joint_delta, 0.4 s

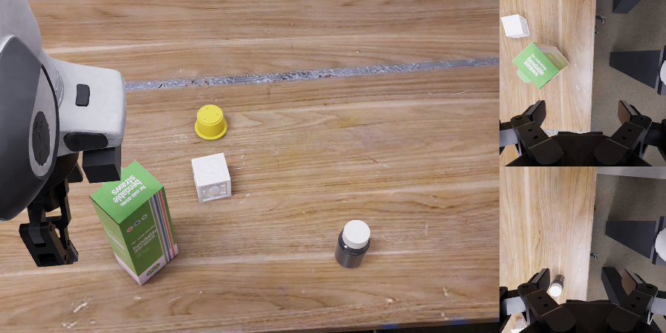R joints 1 -41 0 -154 0 112 44, 324 -244 308, -2 -1 -100, -100 -4 2, 85. L joints 1 -40 1 -153 -1 113 46, 334 255 313, 1 -2 -100, -100 -1 0, 85. Camera 23 97 872, 54 -4 -84, -8 -100 0

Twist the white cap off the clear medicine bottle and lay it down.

R504549541494528556587500
